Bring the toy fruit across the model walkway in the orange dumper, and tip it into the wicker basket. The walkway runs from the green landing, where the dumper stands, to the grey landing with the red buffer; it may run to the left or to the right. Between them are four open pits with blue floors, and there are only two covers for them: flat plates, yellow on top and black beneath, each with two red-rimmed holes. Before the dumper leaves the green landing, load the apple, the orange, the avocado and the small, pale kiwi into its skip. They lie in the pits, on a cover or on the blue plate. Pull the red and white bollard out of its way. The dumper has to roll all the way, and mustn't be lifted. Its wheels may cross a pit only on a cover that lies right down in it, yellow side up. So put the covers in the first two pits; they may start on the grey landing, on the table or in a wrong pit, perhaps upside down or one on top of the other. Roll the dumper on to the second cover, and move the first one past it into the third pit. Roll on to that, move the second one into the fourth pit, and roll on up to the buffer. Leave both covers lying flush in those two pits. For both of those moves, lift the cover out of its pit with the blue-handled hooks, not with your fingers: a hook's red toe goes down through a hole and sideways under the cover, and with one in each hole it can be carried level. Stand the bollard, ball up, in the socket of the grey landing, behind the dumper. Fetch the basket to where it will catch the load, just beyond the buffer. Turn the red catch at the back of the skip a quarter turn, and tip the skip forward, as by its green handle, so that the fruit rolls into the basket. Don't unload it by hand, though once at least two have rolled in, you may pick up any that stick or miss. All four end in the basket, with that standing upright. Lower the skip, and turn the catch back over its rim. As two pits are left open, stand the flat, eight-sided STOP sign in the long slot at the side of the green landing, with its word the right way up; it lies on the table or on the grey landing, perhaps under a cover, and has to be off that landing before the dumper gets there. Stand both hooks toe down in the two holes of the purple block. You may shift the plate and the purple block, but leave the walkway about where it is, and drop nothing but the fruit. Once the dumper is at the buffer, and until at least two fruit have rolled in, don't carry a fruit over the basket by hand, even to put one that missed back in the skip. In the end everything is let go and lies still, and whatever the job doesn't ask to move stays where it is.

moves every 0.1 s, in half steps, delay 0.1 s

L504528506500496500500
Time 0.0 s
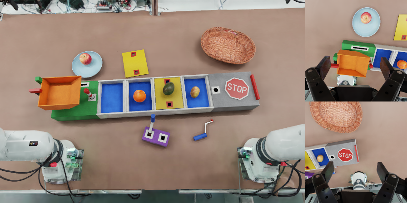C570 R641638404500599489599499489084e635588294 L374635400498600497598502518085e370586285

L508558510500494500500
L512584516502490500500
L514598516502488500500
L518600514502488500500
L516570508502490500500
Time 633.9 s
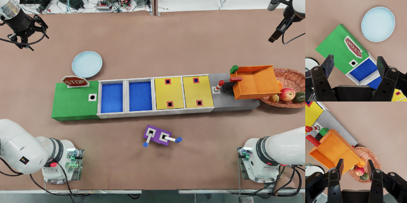C570 R629662385504600501564497577049e640586266 L373661378499600501563500578076e350588259

R480488484500496508500
R482488486500496508500
R482488486500496508500
R482488486500496508500
R482488486500496508500
R482488486500496508500
R486488486500496508500
R490488488
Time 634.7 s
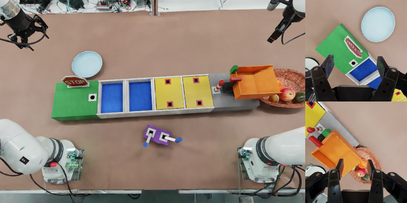C570 R627662385502600500563499578049e640586265 L373661378499600501563500578076e350588259

R498490492
R500494494
R502498494
R502498496
R502498496
R502498496
R502498496
R502498496
R502498496
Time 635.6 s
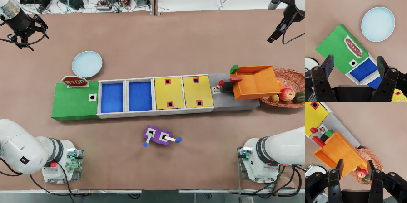C570 R626661384500600500563500578049e640586264 L373661378499600501563500578076e350588259

hold
hold
hold
hold
hold
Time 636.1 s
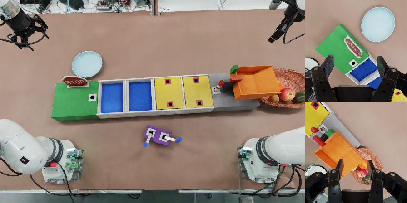C570 R627660384500600500562500578049e640586264 L373661378499600501563500578076e350588259

hold
hold
hold
hold
hold
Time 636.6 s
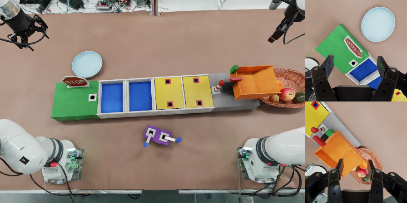C570 R627661384500600500562500578049e640586264 L373661378499600501563500578076e350588259

hold
hold
hold
hold
hold
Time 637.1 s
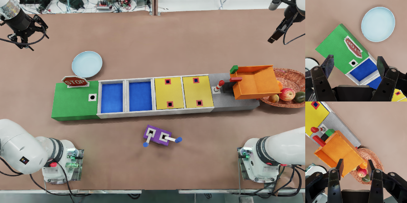C570 R627661383500600500562500578049e640586264 L373661378499600501563500578076e350588259

done
